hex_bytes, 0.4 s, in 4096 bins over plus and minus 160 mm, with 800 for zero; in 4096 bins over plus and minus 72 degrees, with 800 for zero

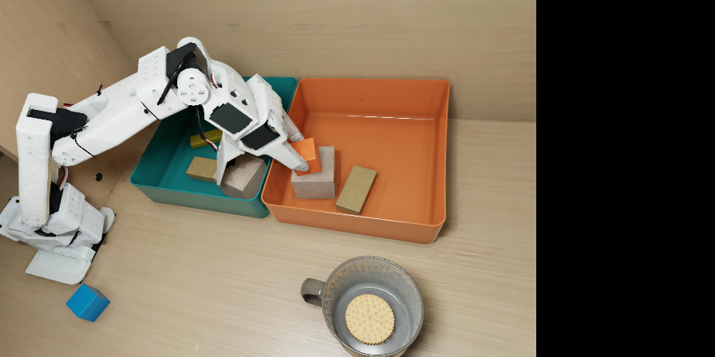R -45 322 246, 44 90 4, -6 -2 100, 28. Camera 402, -20 82 54, 97 24 0

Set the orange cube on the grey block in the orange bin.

7DF7FE8057FB7D6800FFF
